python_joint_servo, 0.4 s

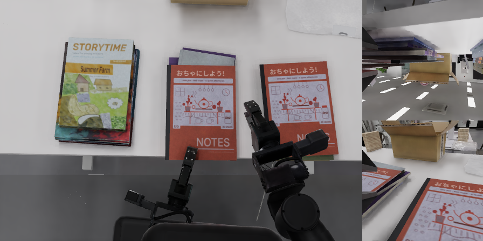R joints 11 -24 30 -103 -105 -11 -18, 416 -118 88, 81 32 -50, -46 -19 -87, 29. L joints 7 9 -59 -67 121 -41 -49, 303 20 37, 98 -19 0, 0 0 100, 29. Camera 138 31 1152, 22 2 -98, 9 -100 0
right.servo_j([0.193, -0.421, 0.518, -1.797, -1.834, -0.200, -0.306])
right.gripper.move(0.029)
left.servo_j([0.130, 0.150, -1.035, -1.171, 2.108, -0.711, -0.862])
left.gripper.move(0.029)

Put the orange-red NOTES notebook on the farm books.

right.gripper.move(0.028)
left.servo_j([0.130, 0.154, -1.035, -1.174, 2.109, -0.711, -0.862])
left.gripper.move(0.000)
